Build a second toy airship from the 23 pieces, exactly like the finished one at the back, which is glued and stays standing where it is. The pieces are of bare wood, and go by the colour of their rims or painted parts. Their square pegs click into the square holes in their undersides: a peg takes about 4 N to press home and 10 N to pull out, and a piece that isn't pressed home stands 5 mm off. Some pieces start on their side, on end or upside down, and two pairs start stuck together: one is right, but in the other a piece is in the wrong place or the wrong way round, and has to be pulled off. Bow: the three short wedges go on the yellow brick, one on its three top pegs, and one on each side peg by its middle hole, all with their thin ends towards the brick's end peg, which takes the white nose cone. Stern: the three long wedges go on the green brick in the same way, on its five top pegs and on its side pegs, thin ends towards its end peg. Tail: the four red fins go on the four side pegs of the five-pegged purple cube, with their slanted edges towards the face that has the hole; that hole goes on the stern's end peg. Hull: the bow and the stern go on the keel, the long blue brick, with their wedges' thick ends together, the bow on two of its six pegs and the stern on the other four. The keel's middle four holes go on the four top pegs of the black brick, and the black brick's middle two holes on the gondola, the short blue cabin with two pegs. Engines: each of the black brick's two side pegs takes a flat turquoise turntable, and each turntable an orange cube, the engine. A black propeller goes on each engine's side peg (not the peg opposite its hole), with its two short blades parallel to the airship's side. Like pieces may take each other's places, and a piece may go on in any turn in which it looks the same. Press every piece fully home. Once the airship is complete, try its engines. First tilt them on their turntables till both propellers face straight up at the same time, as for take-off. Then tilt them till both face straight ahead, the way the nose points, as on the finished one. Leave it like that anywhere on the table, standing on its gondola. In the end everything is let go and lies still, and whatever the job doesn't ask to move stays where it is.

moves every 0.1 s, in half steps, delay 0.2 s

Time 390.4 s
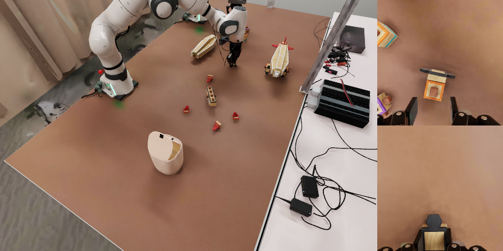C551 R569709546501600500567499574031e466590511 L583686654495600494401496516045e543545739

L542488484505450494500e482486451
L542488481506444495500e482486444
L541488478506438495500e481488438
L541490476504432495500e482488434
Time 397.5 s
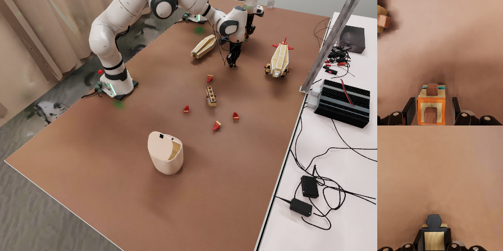C551 R569709545501600500567500574031e466590511 L602704626500600499560500420050e552553689

R502500504 L497496500
R504500505 L496496499
R504500505 L496496499
R504500505 L496496499
R504500505 L497496500
R504500505 L497496500
R504500505 L499496502
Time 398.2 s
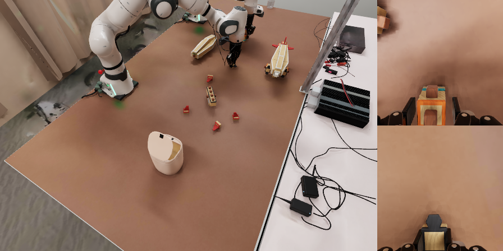C551 R569709545500600500567500574031e466590511 L603705626500600499560500420050e552553688

R504500505 L499496502
R504500505 L499496502
R504484505 L499496502500500500460
R504470505 L499496502500500500460
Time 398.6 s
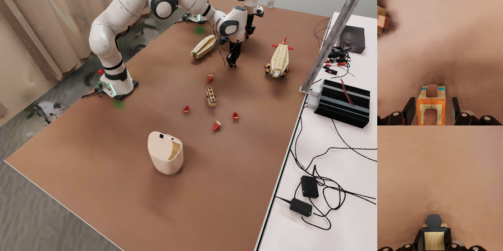C551 R569709545500600500567500574031e466590511 L602705626500600499559500420050e552553688

R501430506503504500490 L499496502500500500460
R499392504506508499490 L498498503500500500468
R494368505518532499490 L498498503502500501469
R485356504530556497490 L499500502502500501469
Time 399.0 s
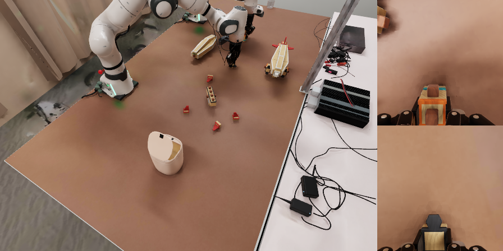C551 R568707545500600499567501574031e465589510 L602704626500600499560499420032e552553688

R473368502540574503490 L499482502
R466382502546580505490 L499466502
R464394505548584506490 L501430488500502500490
R466400509548584509490 L501400476501506498490
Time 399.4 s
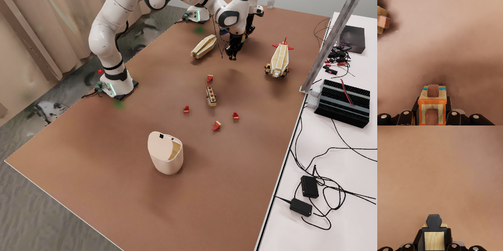C551 R566692543500600509585496552031e460578507 L602704626500600499560499420032e551553689

R464402511548584513490 L486394439492532491490
R466400512548582516490 L474398405485556484490
R466398512547582520490 L458424393484576475490
R469396512546580522490 L445450394483586470490
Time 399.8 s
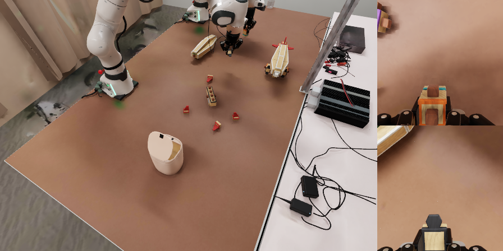C551 R559681542500596529600497509031e453567500 L602691621503600496553495415032e546549694

R469398512547578528490 L440472400485590464490
R468398513547576530490 L434482408486590459490
R465400516548574536490 L429486412488588456490
R467402518548572539490 L424486411491586456490
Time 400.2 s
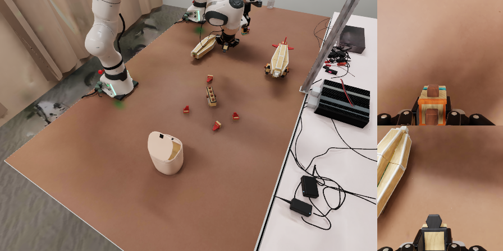C551 R552672541502588548594515468031e445560495 L593681604513598483511481402032e540546697

R469406524549568542490 L427488418492578457490
R471412528548566543490 L433490422494568458490
R483440550541552536490 L438496426496560459490
R492464567534540525490 L445500424497556460490
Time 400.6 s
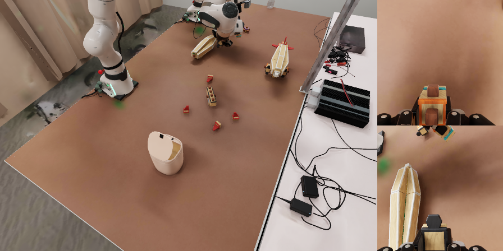C551 R544664541504576565569545443031e439555492 L581679592525592469463479409032e538546695

R506480572523524512490 L443500412498558456490
R520488567516514502490 L442504404500562450490
R534484551509508494490 L436508399503566442490
R544480541509506492490 L432510397505566436490
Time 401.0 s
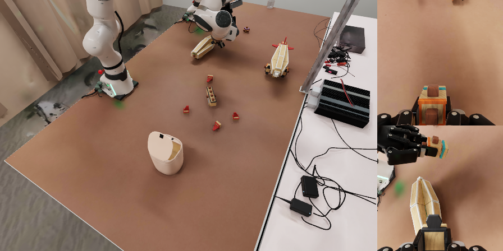C551 R538664548504568573548563439031e436553492 L569676584532585458433489427032e535547693

R546476532507506490490 L427508398506566432490
R548470526508506489490 L421506398506564429490
R549468524508506489490 L422500414504552441490
R548466523508506489490 L424496428504540451490
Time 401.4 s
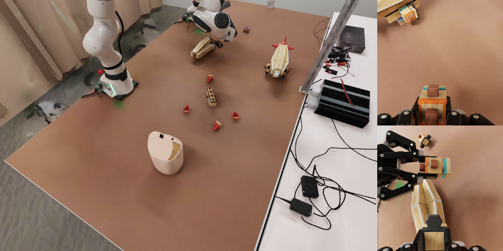C551 R537666551503568573547564439031e437554493 L556675574541575448412516454032e531548688

R548466523508506489490 L454492441502526467490
R548466523508506489490 L484488445500514480490
R543468520507504490490 L506492452500508490490
R533476512506500492490 L514496455500504493490
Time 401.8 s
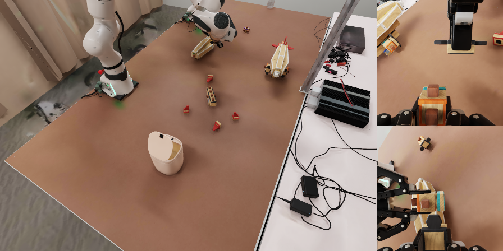C551 R538666552505567574546564438031e437554493 L543674567546567441411536472032e526549685

R521488506504498495490 L515502464
R510500500 L513508470
R503506500 L513512472
R498506499 L514514475
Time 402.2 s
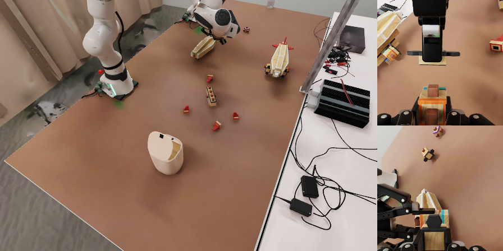C551 R543661554509565575547564439031e437554493 L543671565546565440411538474032e526549685

L514514475
R497496498 L514514475
R497494498 L511514476
R497494498 L506512482
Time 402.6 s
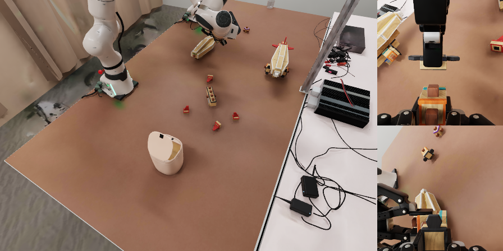C551 R543663554508565575548564440031e439555493 L543671564546565440412539474032e526550685

R494494498 L501508488
R494496498 L496502495
R494496498 L497496500
R496496499 L498494503
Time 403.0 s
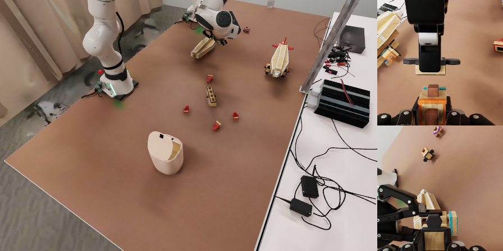C551 R543663554508565576548564440031e439555493 L545673561547565441412540474032e526551682

R496496499 L499494504
R496496499 L501494506
R497496500 L501494506
R497496500 L501494506
L501494506
L501494506
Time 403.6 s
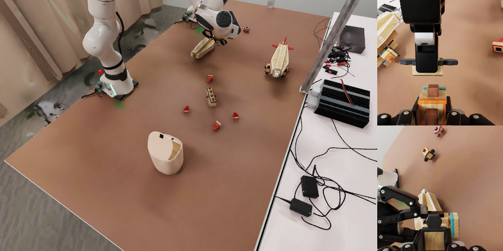C551 R543662554508565576548564440031e439555492 L544673561547565440412540474032e526552681

R496502499 L501494506
R496504499 L501496506
R496504499 L500498507
R496504499 L500500507
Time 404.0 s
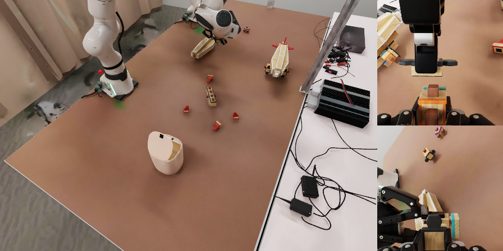C551 R543662554508565576548564440031e438555493 L544673560547565440412540474032e526551681

R496504499 L501502508
R497504498 L500502507
R497502498 L499502504
hold
